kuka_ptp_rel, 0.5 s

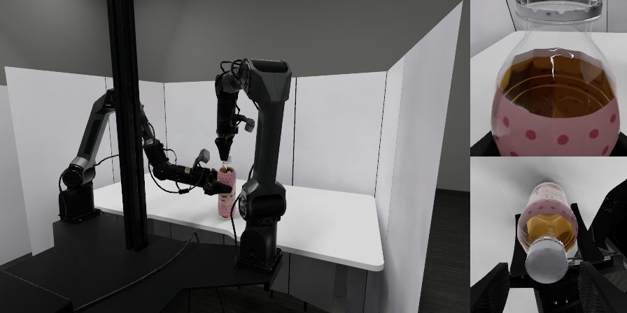R joints 45 85 -73 -2 72 115, 226 -101 237, 17 12 -98, -92 -32 -20, 49. L joints -61 114 -40 -8 -54 16, 245 -96 126, 54 -80 -27, -84 -51 -19, 62. Camera -559 -497 389, 89 41 -18, 42 -91 0

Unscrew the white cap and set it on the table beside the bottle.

R: PTP_REL {A1 -0.29, A2 0.45, A3 0.75, A4 0.23, A5 -0.76, A6 -0.43}
R: GRIP(15.2)
L: PTP_REL {A1 -0.12, A2 -0.15, A3 0.07, A4 -0.15, A5 0.06, A6 0.10}
L: GRIP(44.5)
